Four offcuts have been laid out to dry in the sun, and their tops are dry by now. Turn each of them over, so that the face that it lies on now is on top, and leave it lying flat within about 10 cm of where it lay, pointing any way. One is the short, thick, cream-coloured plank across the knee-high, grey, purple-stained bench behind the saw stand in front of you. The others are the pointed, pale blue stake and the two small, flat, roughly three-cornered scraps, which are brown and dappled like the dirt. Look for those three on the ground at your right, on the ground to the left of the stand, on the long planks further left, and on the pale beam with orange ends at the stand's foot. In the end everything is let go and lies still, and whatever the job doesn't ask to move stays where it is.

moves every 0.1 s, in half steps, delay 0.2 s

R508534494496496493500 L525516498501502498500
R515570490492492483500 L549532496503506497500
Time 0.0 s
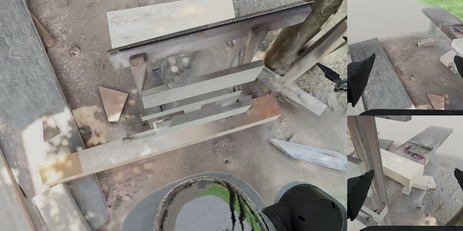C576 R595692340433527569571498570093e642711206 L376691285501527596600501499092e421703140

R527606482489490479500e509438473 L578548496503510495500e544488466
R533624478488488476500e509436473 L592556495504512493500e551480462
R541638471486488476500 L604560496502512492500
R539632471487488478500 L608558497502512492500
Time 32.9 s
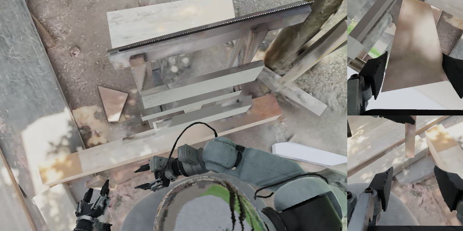C576 R472781265416550479493528596050e622749254 L446784264512555583416551479064e393669171

L497498503
L499498504
L499498504
L499498504
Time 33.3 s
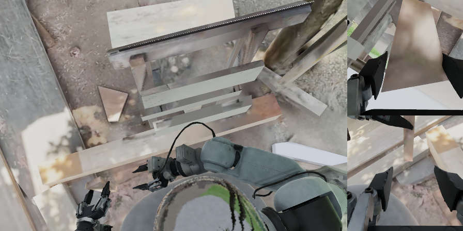C576 R471780265416550479493528596050e621749255 L446783264512554583416550479064e393669171

L497498503
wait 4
R483510495
R465520491
R454526486
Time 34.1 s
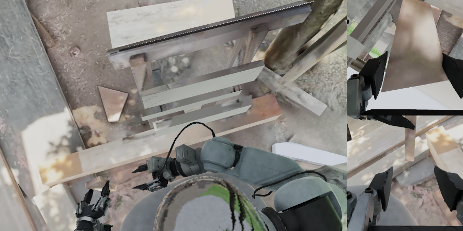C576 R470781265416550479493528596050e620750256 L446783265512554583416550479064e393669171

R452530487e460522516
R456530488e465518522
R463528490
R470522490
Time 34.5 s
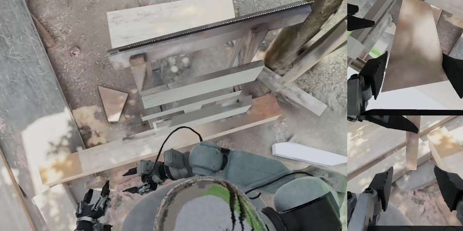C576 R461786263416550479493528596050e613754257 L446783265512554583416550479064e393669171

R473518493
R478514496
R480512497e486502521
R484510498e491500527
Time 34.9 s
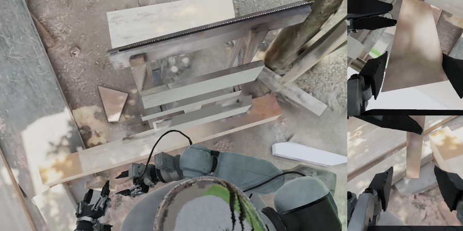C576 R456790261416550479493528596050e608756259 L446783265512554583416550479064e393669171

R490512497
R494510498
R492506498
R494502500500500500460e498498514
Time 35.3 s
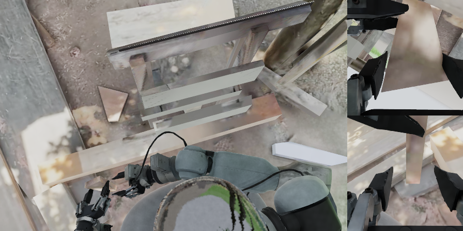C576 R453791260416550479493528596050e606757261 L446783265512554583416550479064e393669171

R498502501500500500460e500496515
R501504502502500501460
R502504501500500500478
R502502501500500500482
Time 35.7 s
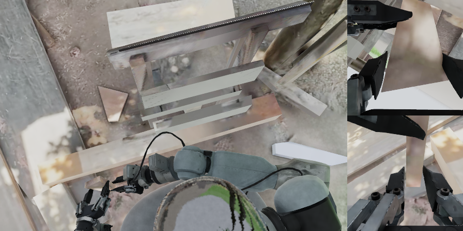C576 R452791260416550479492528596018e605757263 L446783265512554583416550479064e393669171

R502502499500500500482
R502502499500500500482
hold
hold
hold
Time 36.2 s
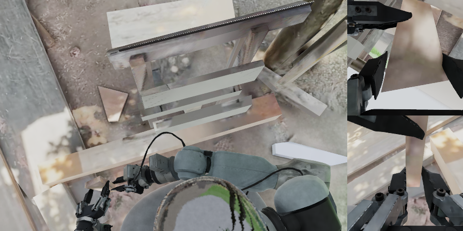C576 R452791260416549479492528596018e606757263 L446783265512554583416550479064e393669171

hold
L500500500500500500528
L500500500500500500528
L500500500500500500525
L500500500500500500510
hold
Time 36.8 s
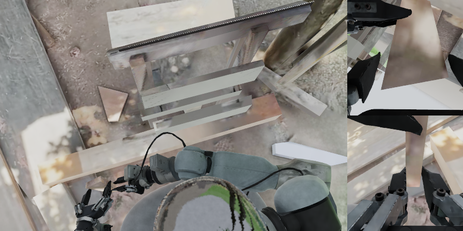C576 R453792260416550479493528596018e606757263 L446783265512554583416550479089e393669171

hold
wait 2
R498500501510494503490 L500494485494502498500
R499500504521486506490 L499486473488506497500
R501502504533480507490 L498476462485510496500
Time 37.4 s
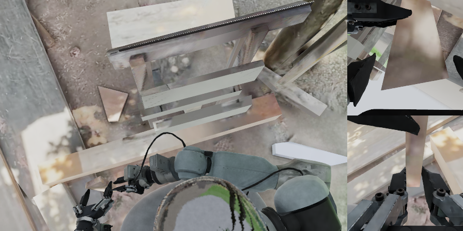C576 R452791260416550479491525596018e606756265 L446783263512556582416550479091e395665170

R503502505541476509490 L497470456483512495500
R501500502544472512490 L497468456479512494500
R501500504546472512490 L498470460479514494500
R501502502547472510490 L499474471479514494500
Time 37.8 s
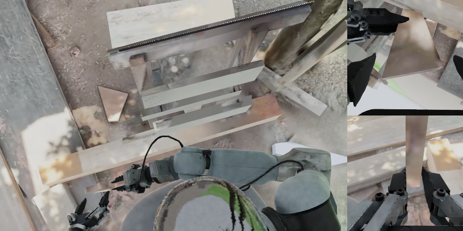C576 R452791261416550479474497596018e606753274 L445778254521566572416550478091e401651165

R501502502547470510490 L498482477479514494500
R501500502548470513490 L503490488479514494500
R501500504549472511490 L503500495479514494500
R501502502547472510490 L508510502479514494500
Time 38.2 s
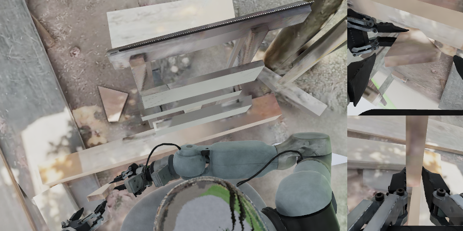C576 R452791262416550479457461581018e606748284 L445775248531576558417551478091e408641162

R499496502546470512490 L509520504479514494500
R501500502546472512490 L516530510481514495500
R501500502547472510490e494486523 L519538513480514497500
R500500500543472509490e495488519 L526544513479514494500
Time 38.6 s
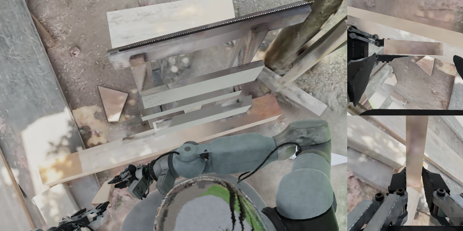C576 R452791262416550479447433552018e604744292 L447779249539582542416551478091e404647164

R498496501541474511490 L527548513479512494500
R499496502535480509490 L522542512485510496500
R500498500529484508490 L519534507489508495500
R501498498514490504490 L508520502492504498460
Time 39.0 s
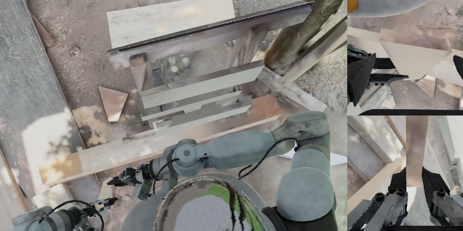C576 R451791263416551479446418519018e603742296 L453788251545586526416550479091e396661168

L502508501496502499460
L502502499500500500460
L502500501500500500460
L502500499500500500460
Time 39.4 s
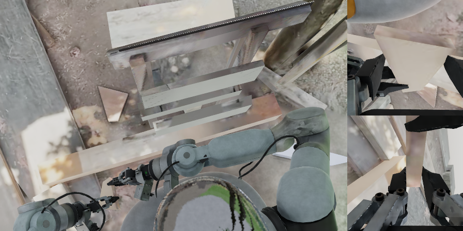C576 R451791263416551479446416512018e602740298 L453790251546586522416550478068e394667170

L502500499500502500460
hold
hold
hold
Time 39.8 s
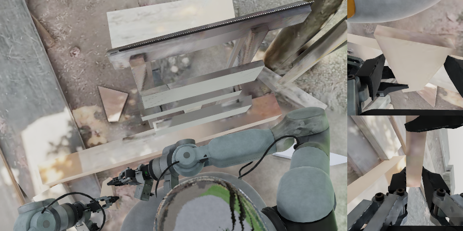C576 R451791262416551478446416512018e602740298 L453791251546586522416550479068e394667170

hold
R500500500500500500532
R499500502500500500532
R499500502500500500529
R499500502502500501512
hold
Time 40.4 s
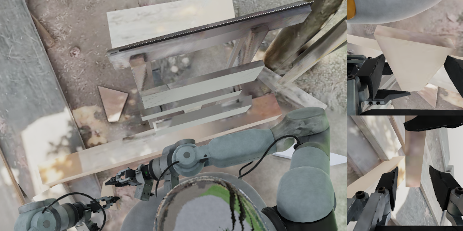C576 R451791262416550478446416512047e602740298 L454790251546586522416550479068e394668171

hold
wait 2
R525484507
R552468514
R579452521
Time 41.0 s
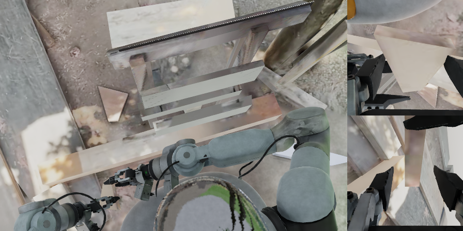C576 R453790263416551479446416511049e606738298 L454790251546586522416550479068e394668171

R591438522
R582444519e591440478 L483518525498496501490
R567452513e573448474 L465536547495492505490
R536474505 L442552572493488511490
